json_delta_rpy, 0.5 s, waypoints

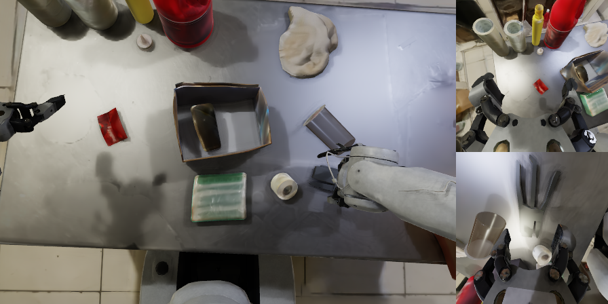R 305 -290 67, -2 -18 -98, -99 15 -1, 87. L 458 340 288, 77 -25 -58, -28 -96 3, 120. Camera 299 2 861, 9 -2 -100, 2 -100 2

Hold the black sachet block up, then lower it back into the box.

{"right": {"position": {"x": 0.8, "y": -10.2, "z": -1.7}, "rotation": {"roll": -0.5, "pitch": 0.3, "yaw": -2.6}, "grip": 0.73}}
